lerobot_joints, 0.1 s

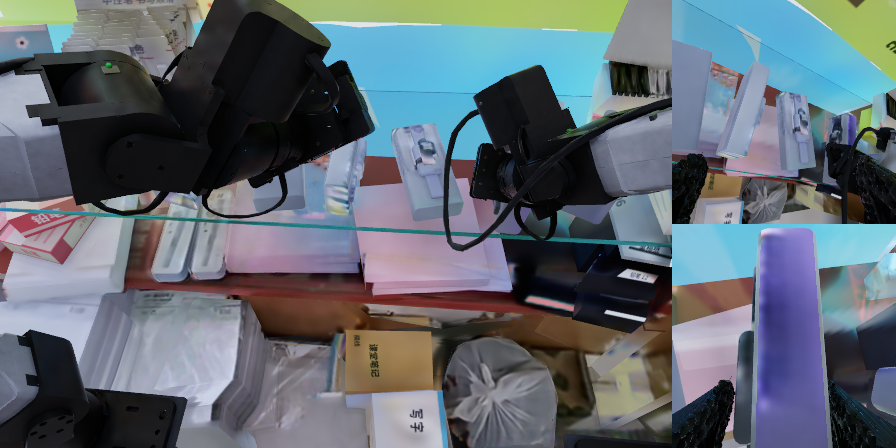R joints 32 96 46 -7 24 33, 352 -170 39, 63 -8 -77, -14 -99 -1, 58. L joints -53 73 54 -23 -27 -62, 278 66 196, 76 -26 -59, 10 -85 51, 94. Camera -81 -4 539, 56 10 -82, 10 -99 -5
{"right_j1.pos": 32.2, "right_j2.pos": 95.8, "right_j3.pos": 45.8, "right_j4.pos": -7.1, "right_j5.pos": 23.6, "right_j6.pos": 33.1, "right_grip.pos": 62, "left_j1.pos": -53.2, "left_j2.pos": 72.6, "left_j3.pos": 53.8, "left_j4.pos": -22.5, "left_j5.pos": -27.0, "left_j6.pos": -61.7, "left_grip.pos": 100}

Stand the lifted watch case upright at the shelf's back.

{"right_j1.pos": 32.3, "right_j2.pos": 95.9, "right_j3.pos": 45.6, "right_j4.pos": -6.7, "right_j5.pos": 23.1, "right_j6.pos": 31.6, "right_grip.pos": 28, "left_j1.pos": -53.2, "left_j2.pos": 72.6, "left_j3.pos": 53.8, "left_j4.pos": -22.5, "left_j5.pos": -27.0, "left_j6.pos": -61.7, "left_grip.pos": 100}
